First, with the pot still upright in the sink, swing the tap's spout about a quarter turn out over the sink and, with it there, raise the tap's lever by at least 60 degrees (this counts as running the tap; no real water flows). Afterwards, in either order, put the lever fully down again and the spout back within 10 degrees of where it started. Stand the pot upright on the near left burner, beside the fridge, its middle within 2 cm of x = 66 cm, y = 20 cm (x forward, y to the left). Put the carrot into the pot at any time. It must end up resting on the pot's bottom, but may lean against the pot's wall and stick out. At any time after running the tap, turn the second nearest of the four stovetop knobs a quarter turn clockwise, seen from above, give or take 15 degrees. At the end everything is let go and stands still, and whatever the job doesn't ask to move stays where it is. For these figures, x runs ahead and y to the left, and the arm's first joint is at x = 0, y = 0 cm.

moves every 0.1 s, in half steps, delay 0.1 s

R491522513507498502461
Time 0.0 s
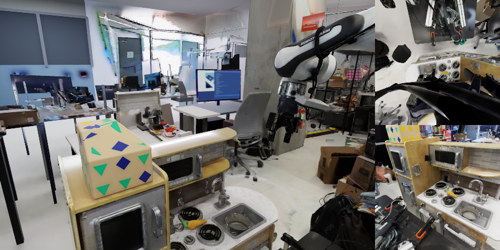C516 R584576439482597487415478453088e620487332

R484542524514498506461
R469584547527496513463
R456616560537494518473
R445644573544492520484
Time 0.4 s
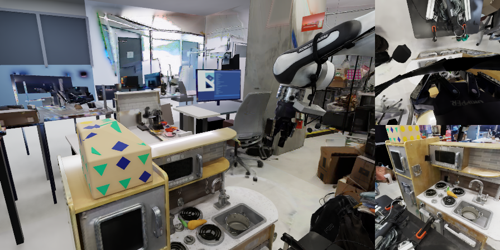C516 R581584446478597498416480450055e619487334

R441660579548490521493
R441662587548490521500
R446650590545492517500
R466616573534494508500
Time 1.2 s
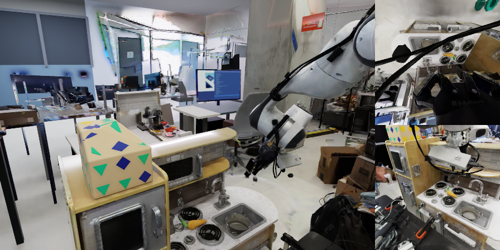C516 R566620463461587530422486439049e603493355

R460576594530496508500
R453598611532496509500
R440618630537494512500
R435638642539494511500
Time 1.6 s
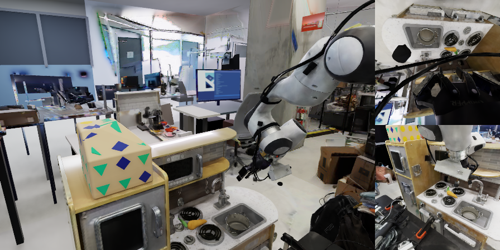C516 R560629472455580540424489436049e595501367

R436642643537494512500
R437636643536496510500
R451610624531496507500
R461584604526498504500
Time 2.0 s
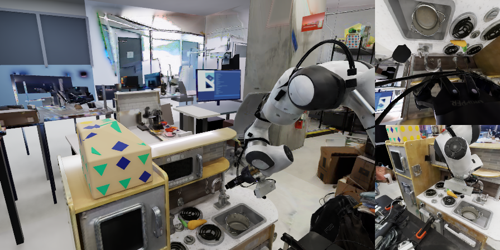C516 R549651489448568552426495433049e587518384

R477548576520498502500
R487520554513500500500
R495500537510500499500
R498492528508500500500
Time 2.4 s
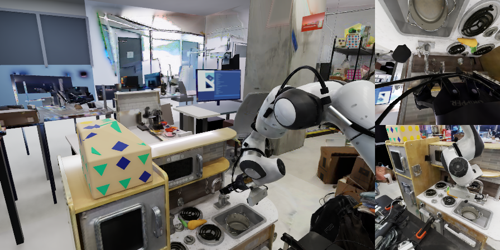C516 R546658495447565555427498432049e583528390

R502492520506500500500
R503496516
R504498511
R502502508
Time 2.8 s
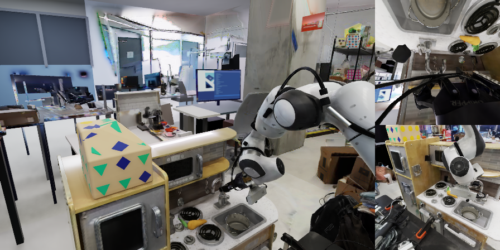C516 R546656498447564556427499432049e583529390

R501504504
hold
hold
hold
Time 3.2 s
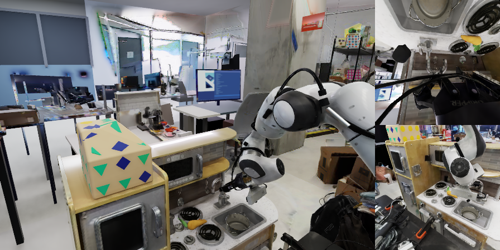C516 R546657498447563556427500432049e583530390

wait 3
R489512512
R476524524
R462542539
R450560549
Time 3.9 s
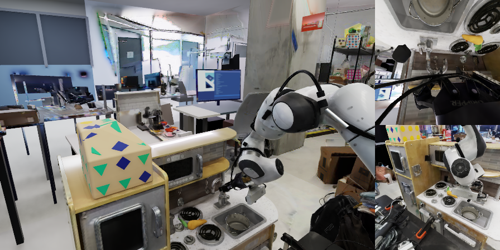C516 R545657500447563557427501431049e583532391

R445568551
R445572553496504499500
R455562545495506497500
R462552539495506497500
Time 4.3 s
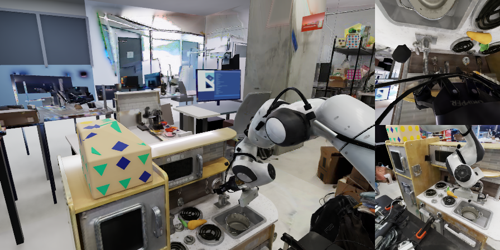C516 R538665507445561557428500431049e580542395

R466542533494506495500
R470536530494506495500
R477526522494506495500
R485518513497504497500
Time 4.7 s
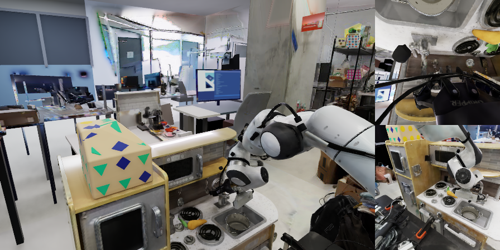C516 R534671512446561558427500432049e578551397

R491512505497504497500
R494508502495504497500
R496504501495504497460
R497504499495504497460
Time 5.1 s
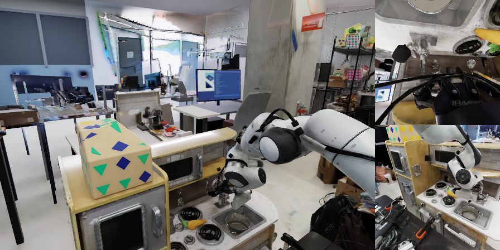C516 R533672513447561558426500432047e577554397

R495504497497502497460
R494504495497500497465
R497504497497498497475
R499504496497498499481
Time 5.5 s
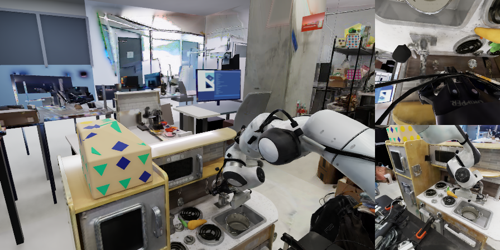C516 R533672513448563558425500434020e577554397

R499504496499498498481
R499504498500498500481
R499504496
R499504498
R499504498
R499504498
R499504498
R499504498
R504504492500490500490
R509504487500480500490
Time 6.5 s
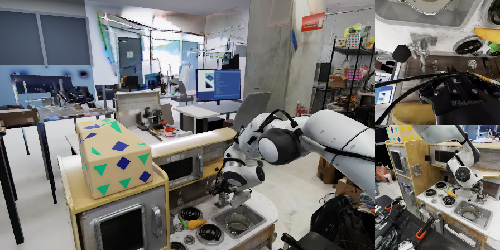C516 R533672513448563557426500433020e577554397

R513502481500470500490
R520502475501466502490
R525502471499464503490
R530502468499464503490
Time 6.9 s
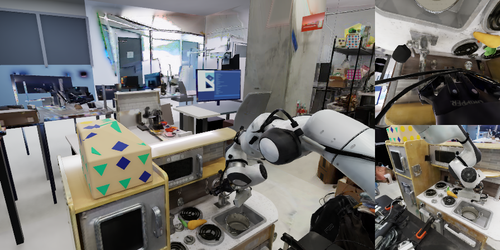C516 R533672512442564551435501424020e578554397

R532502469499464503490
R534500468499464503490
R537500470499464503490
R537500472499466503490
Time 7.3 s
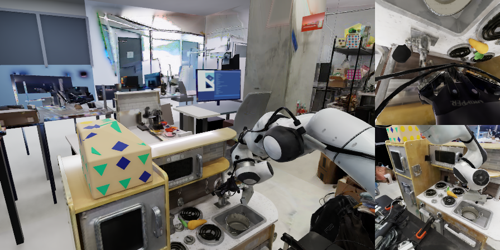C516 R535672510433563539450501413020e582553399

R533500477499476503490
R531500480499478503490
R530500482499478503490
R530500482499478503490
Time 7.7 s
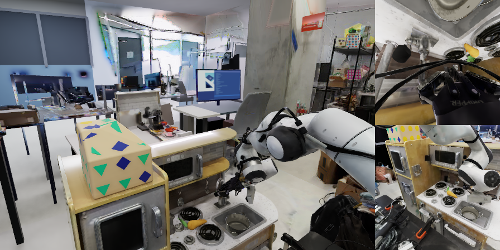C516 R538672507429564529463500407020e585553400

R531500484499476503490
R531500484499476503490
R529500485499480504490
R524500488499486504490
